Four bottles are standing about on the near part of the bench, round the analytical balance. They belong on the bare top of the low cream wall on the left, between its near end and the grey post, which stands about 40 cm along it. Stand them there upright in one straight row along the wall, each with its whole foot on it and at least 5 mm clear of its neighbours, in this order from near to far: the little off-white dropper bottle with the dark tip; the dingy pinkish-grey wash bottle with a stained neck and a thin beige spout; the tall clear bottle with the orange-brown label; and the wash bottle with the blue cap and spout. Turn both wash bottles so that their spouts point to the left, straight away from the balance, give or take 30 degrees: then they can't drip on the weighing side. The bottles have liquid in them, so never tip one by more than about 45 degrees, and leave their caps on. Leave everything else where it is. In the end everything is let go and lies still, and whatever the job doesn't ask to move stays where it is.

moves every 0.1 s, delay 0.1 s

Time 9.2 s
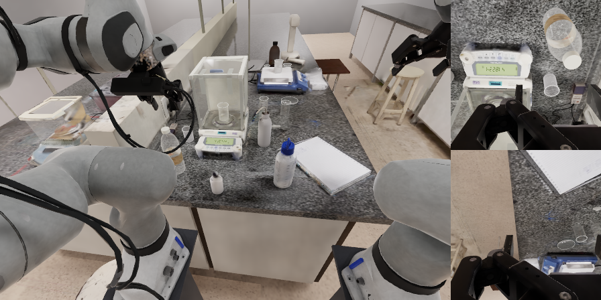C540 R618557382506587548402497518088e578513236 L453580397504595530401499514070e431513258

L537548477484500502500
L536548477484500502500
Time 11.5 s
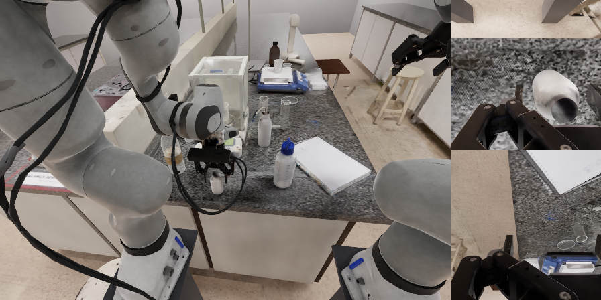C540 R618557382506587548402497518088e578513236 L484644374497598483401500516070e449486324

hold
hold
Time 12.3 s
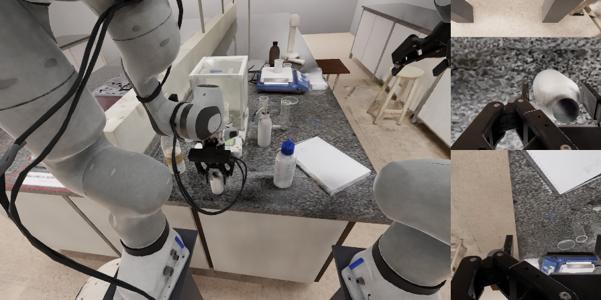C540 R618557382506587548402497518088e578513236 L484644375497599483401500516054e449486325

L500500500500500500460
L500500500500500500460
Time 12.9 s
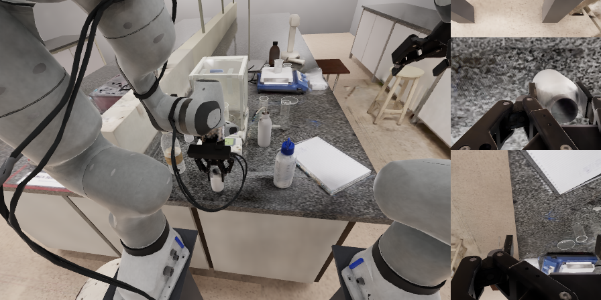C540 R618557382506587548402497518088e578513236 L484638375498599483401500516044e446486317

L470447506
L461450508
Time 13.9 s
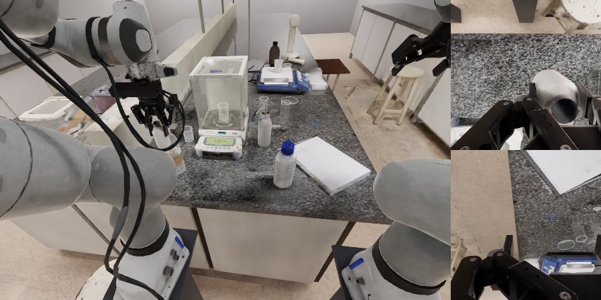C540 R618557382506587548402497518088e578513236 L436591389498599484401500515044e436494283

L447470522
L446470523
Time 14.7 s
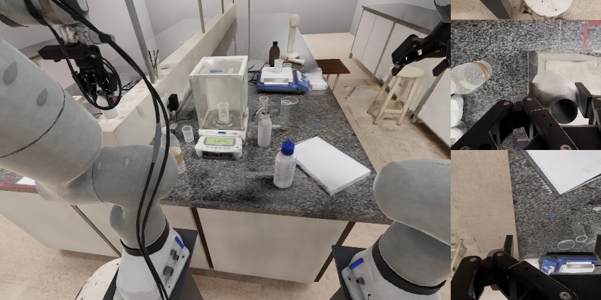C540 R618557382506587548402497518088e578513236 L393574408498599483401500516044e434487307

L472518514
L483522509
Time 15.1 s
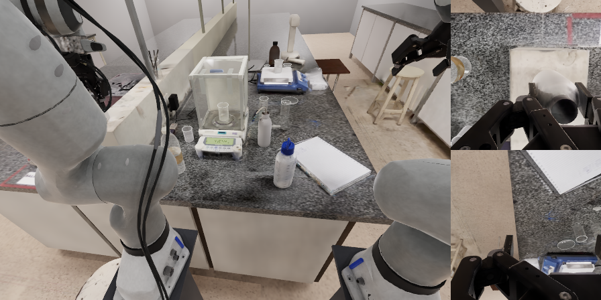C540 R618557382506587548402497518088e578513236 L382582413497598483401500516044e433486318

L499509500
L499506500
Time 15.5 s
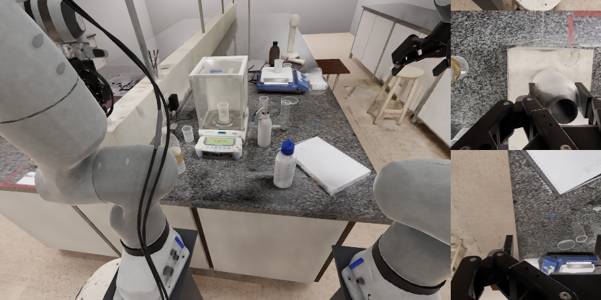C540 R618557382506587548402497518088e578513236 L382585413497598483401500516044e432486319

L498501500
hold
hold
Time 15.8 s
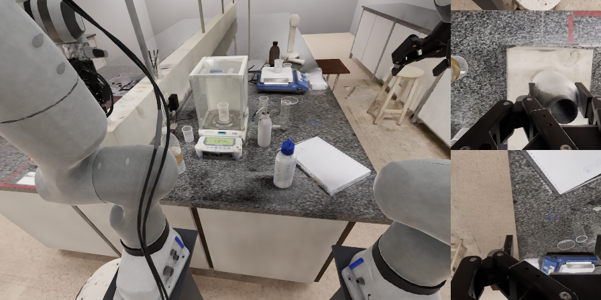C540 R618557382506587548402497518088e578513236 L382585413497599483401500516044e432486319

hold
L499501500500500500522
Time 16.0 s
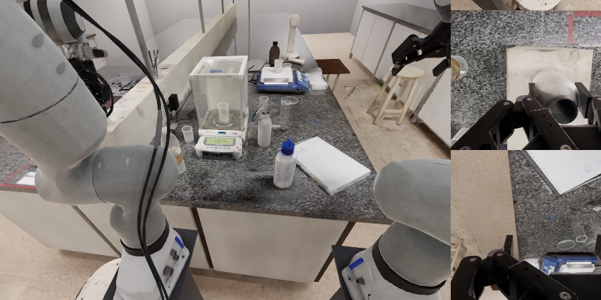C540 R618557382506587548402497518088e578513236 L382585413497599483401500516044e432486320

L499501500500500500522
L500500500500500500522
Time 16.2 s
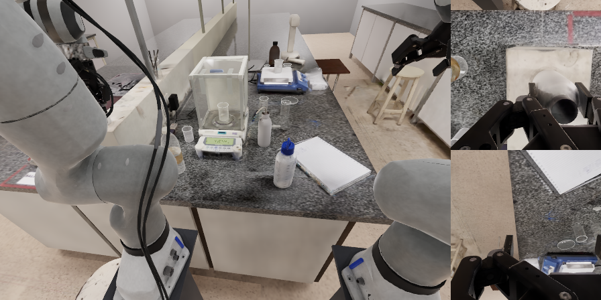C540 R618557382506587548402497518088e578513236 L382585413497599483401500516048e432486320

L500499500500500500515
L501487500500500500506
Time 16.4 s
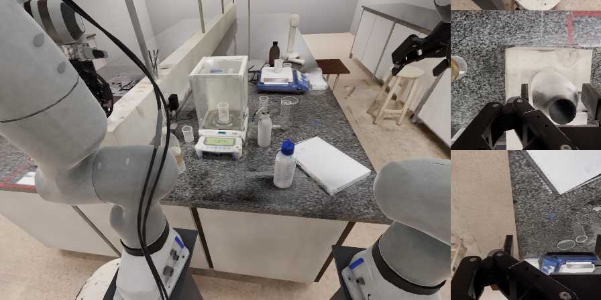C540 R618557382506587548402497518088e578513236 L382586414497599483401500516063e432486320

L501476500
L503462499
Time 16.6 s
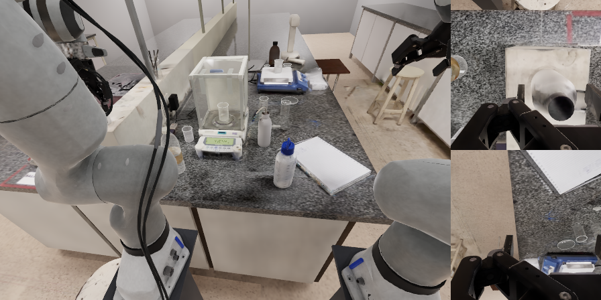C540 R618557382506587548402497518088e578513236 L382583414497599483401500516066e432486319

L504458499
L516463502
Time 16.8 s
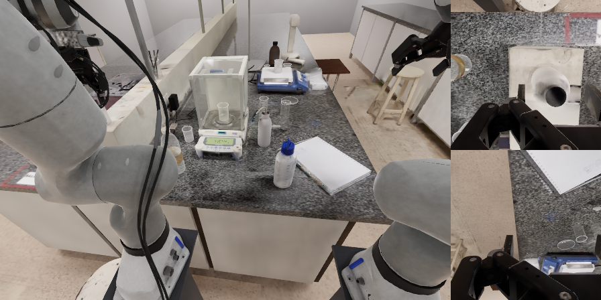C540 R618557382506587548402497518088e578513236 L382574414498599484401500516066e433486317

L526471504500501500500
L546483505501502500500
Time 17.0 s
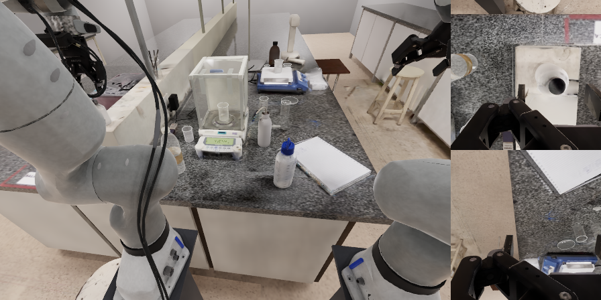C540 R618557382506587548402497518088e578513236 L386567414497599484401500516066e433486315

L556487504501502500500
L565495501501502500500
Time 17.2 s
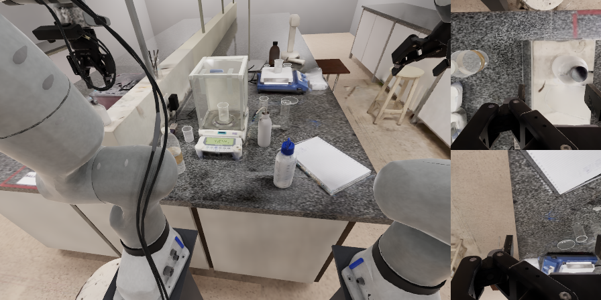C540 R618557382506587548402497518088e578513236 L396563416497599484402500518066e434486312

L565500501501502500500
L565505500502503499500
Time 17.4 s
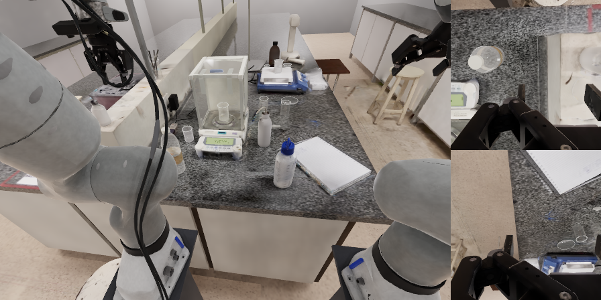C540 R618557382506587548402497518088e578513236 L410562416497599485402500520066e435487309

L565505500502503499500
L564507498502503499500
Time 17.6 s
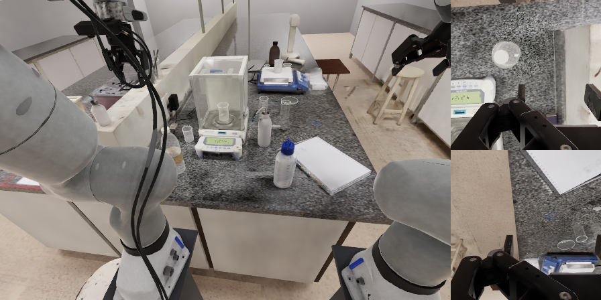C540 R618557382506587548402497518088e578513236 L424563416497599486403500523066e436487306

L564509498502503500500
L564510498503503500500
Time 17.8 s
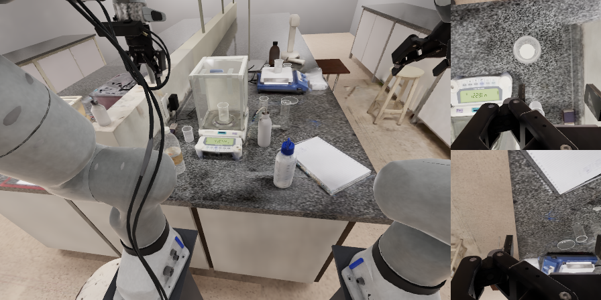C540 R618557382506587548402497518088e578513236 L438565416497599488403500526066e436487305

L564510498502503499500
L564511498502503499500
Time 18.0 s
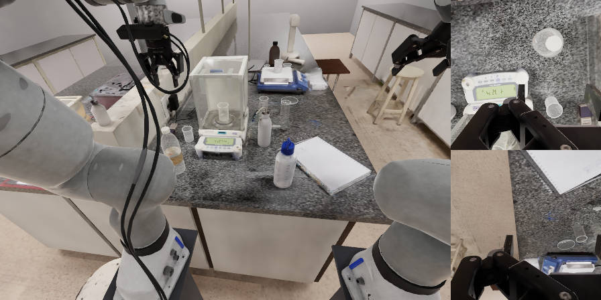C540 R618557382506587548402497518088e578513236 L452567416497599490404500528066e437487304

L563511500502503499500
L564513501502504499500
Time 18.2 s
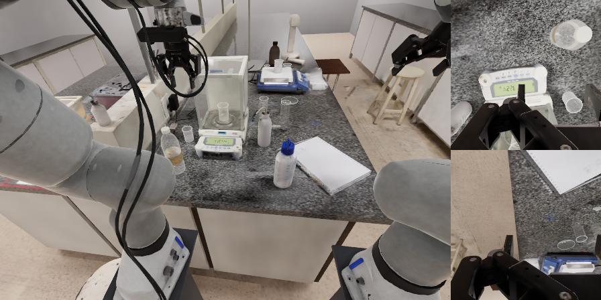C540 R618557382506587548402497518088e578513236 L466569415497600491405500531066e438487305

L564513501502504499500
L564512502502503500500
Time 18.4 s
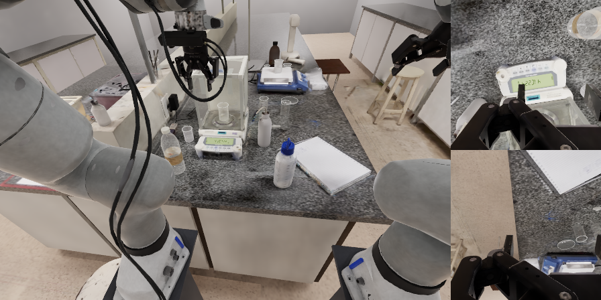C540 R618557382506587548402497518088e578513236 L480572415498600493406500534066e440487308

L564512502502503500500
L563513504502503499500
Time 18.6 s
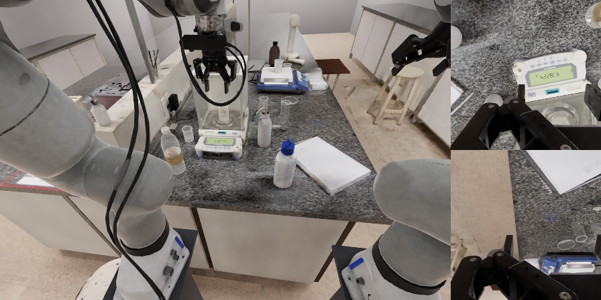C540 R618557382506587548402497518088e578513236 L494575415497600495407499537066e442486313

L562515505501503499500
L562516509501503499500
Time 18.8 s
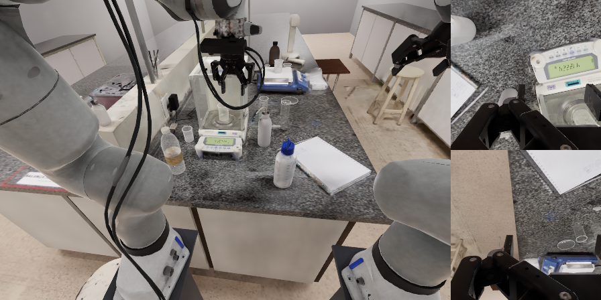C540 R618557382506587548402497518088e578513236 L507578416498600496408500539066e446486318

L563516512501503499500
L555517520502502500500
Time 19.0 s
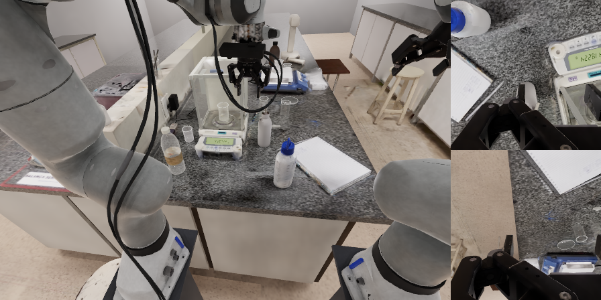C540 R618557382506587548402497518088e578513236 L524583418499600497409500543066e452487328

L548518525502502500500
L532518532
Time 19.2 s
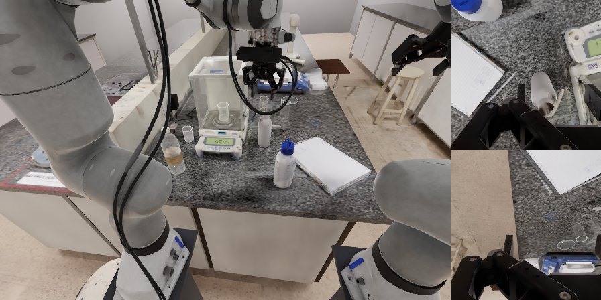C540 R618557382506587548402497518088e578513236 L532586422499600499410500544066e455489335

L520519535500501500500
L504520537501502500500
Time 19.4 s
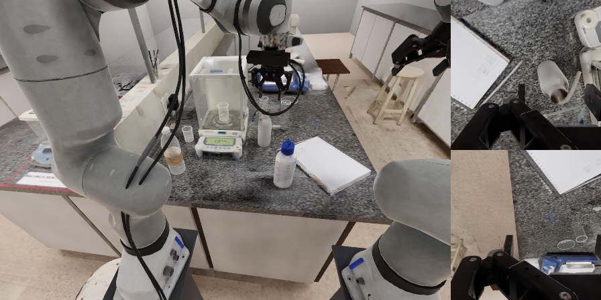C540 R618557382506587548402497518088e578513236 L538590428500600499410500544066e460492343

L497522536
L493522524
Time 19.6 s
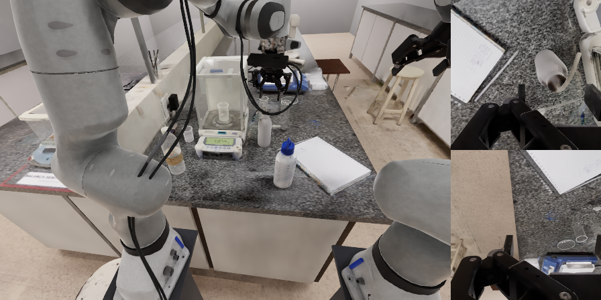C540 R618557382506587548402497518088e578513236 L539595436500600500411500546066e462495349

L496518513
L500508503
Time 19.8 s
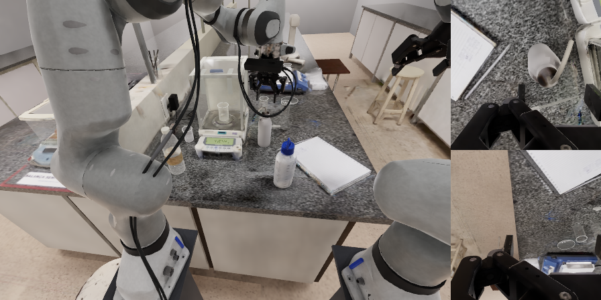C540 R618557382506587548402497518088e578513236 L537600441500600499411500546066e463497353

hold
hold
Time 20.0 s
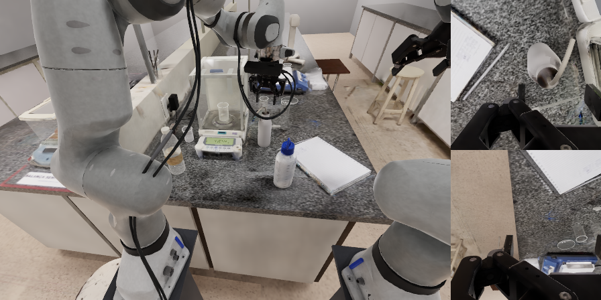C540 R618557382506587548402497518088e578513236 L537601441500600500411500546066e464498354

hold
hold
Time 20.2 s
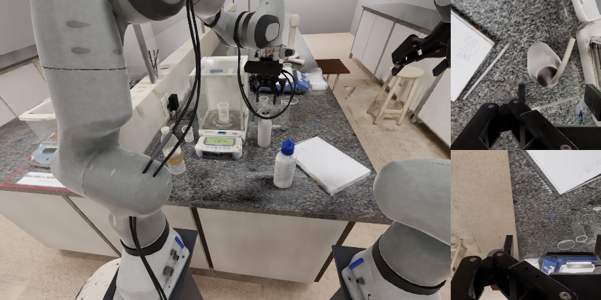C540 R618557382506587548402497518088e578513236 L537601441500600500411500546066e464498354

L499511499
L500523500
L501535501
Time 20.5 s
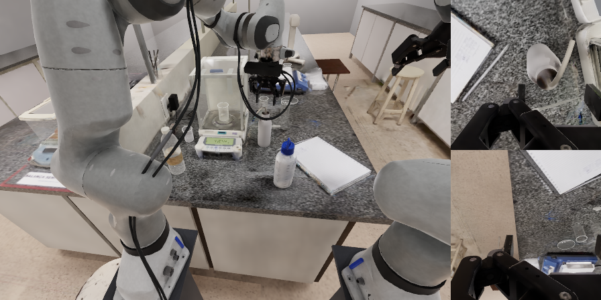C540 R618557382506587548402497518088e578513236 L537604441499600500411500546066e464498355

L502537502
L501528501
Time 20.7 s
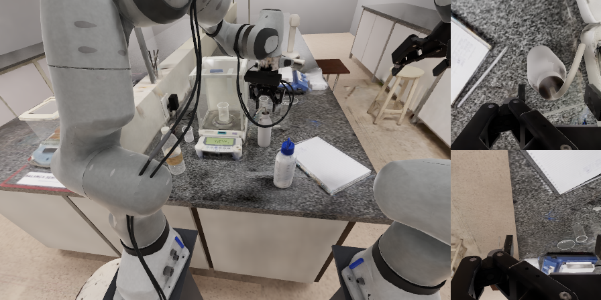C540 R618557382506587548402497518088e578513236 L537611441499600499411500546066e465500357

L500519501
L500508501
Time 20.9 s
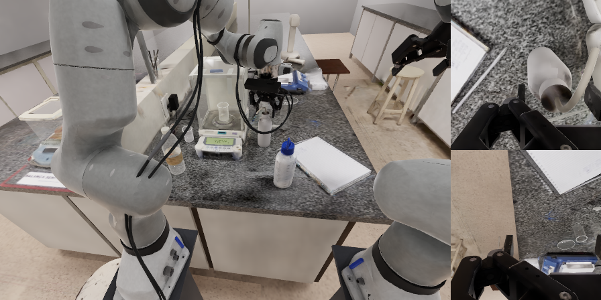C540 R618557382506587548402497518088e578513236 L537617441500600499411500546066e466501359

L500502501
hold
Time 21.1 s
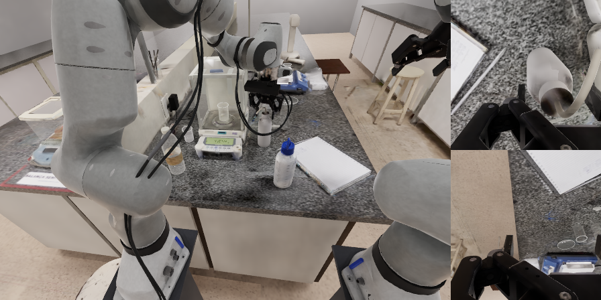C540 R618557382506587548402497518088e578513236 L537618441500600500411500546066e466501359

hold
hold
L500500500500501500460
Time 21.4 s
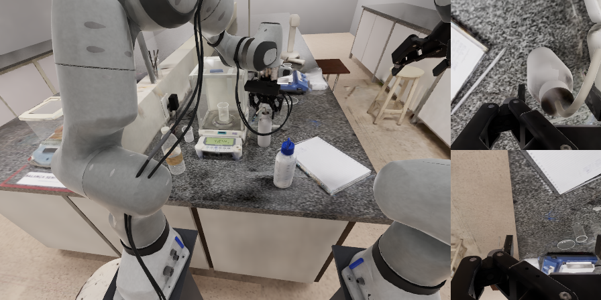C540 R618557382506587548402497518088e578513236 L537618441500600500411500546066e466501359

L500500500500501500460
L500500500500500500460
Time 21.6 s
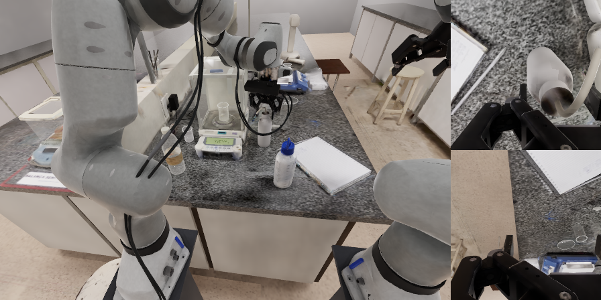C540 R618557382506587548402497518088e578513236 L537618441499600500411500546058e466501359

L500500500500500500460
L500499500500500500460
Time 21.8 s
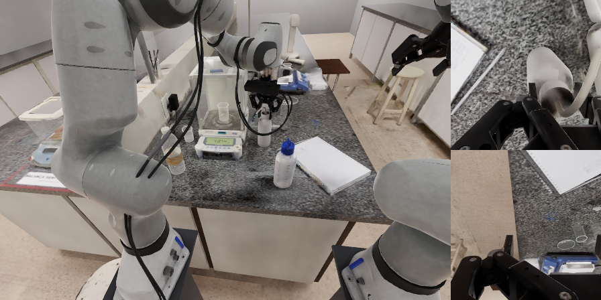C540 R618557382506587548402497518088e578513236 L537618441499600500411500546043e466501359

L500499500500500500460
L501489499500501500460
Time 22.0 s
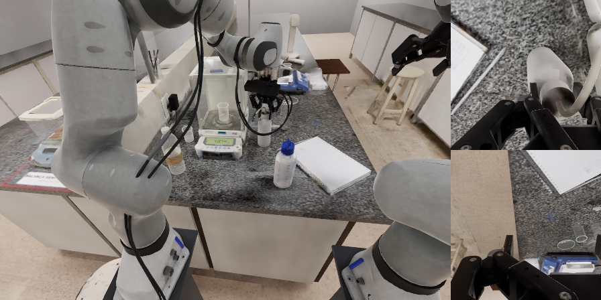C540 R618557382506587548402497518088e578513236 L537618441499600500411500546042e466501359

L501478499500501500460
L506459489500502500490
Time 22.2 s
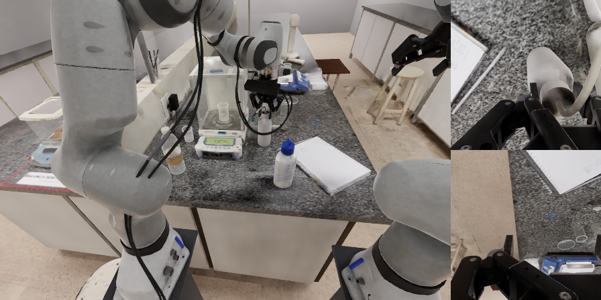C540 R618557382506587548402497518088e578513236 L537616442499600500412499547042e466501358

L511450479500504500490
L510445468499505500490
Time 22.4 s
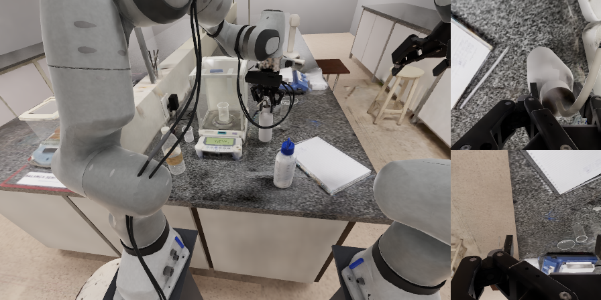C540 R618557382506587548402497518088e578513236 L539607439499600501413499549042e465498354

L504445465499505500490
L489450469499506499490
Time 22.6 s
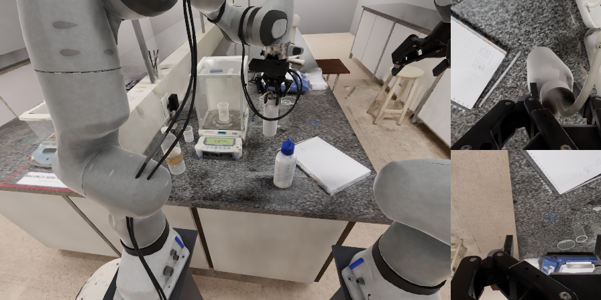C540 R618557382506587548402497518088e578513236 L541595432499600500415499552042e462494347

L479454473500506499490
L462460481500506500490
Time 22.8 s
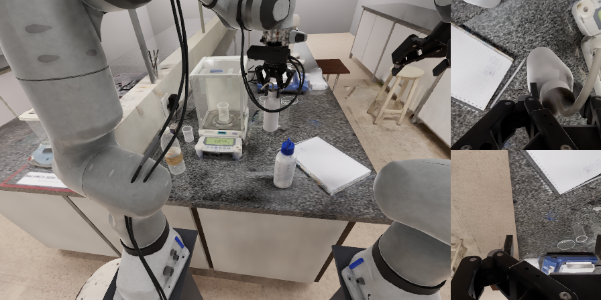C540 R618557382506587548402497518088e578513236 L539584426500600500417500556042e459491340

L453463487500507500490
L444468493499508500490
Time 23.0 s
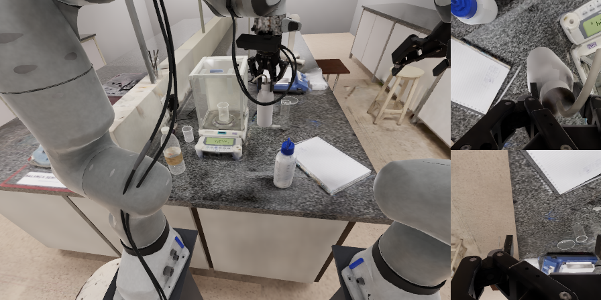C540 R618557382506587548402497518088e578513236 L530575422499600501420499560042e454488331

L441472496499509499490
L439477500500509499490
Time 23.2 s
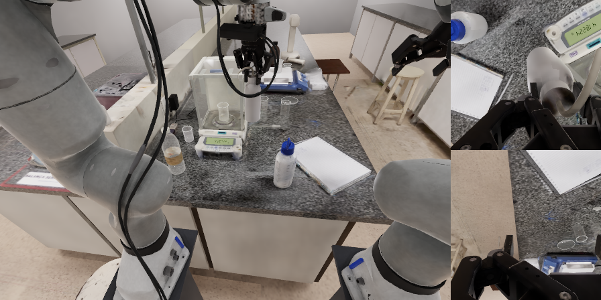C540 R618557382506587548402497518088e578513236 L518569421499600500424499565042e449486323

L438479502500509500490
L437481504500509500490
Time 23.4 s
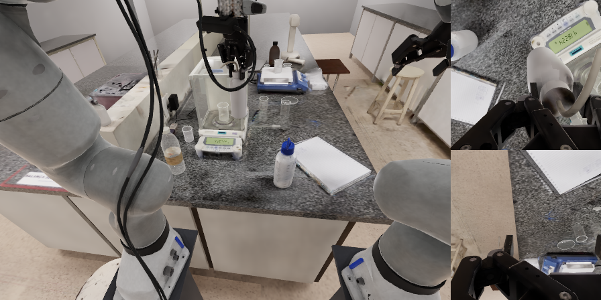C540 R618557382506587548402497518088e578513236 L504564422500600500429500570042e445486317

L438481506500509500490
L437483506500510500490
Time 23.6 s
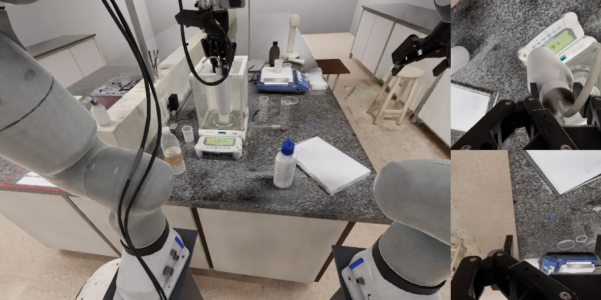C540 R618557382506587548402497518088e578513236 L491560423500600500434500575042e442486313

L437484506500510500490
L437486507500509500490
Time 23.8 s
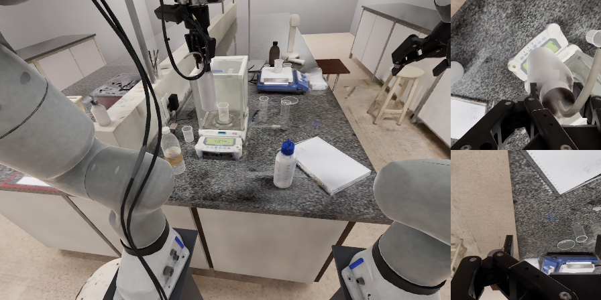C540 R618557382506587548402497518088e578513236 L477556424500600500440500580042e439486310

L436487508500509500490
L436487508500510501490
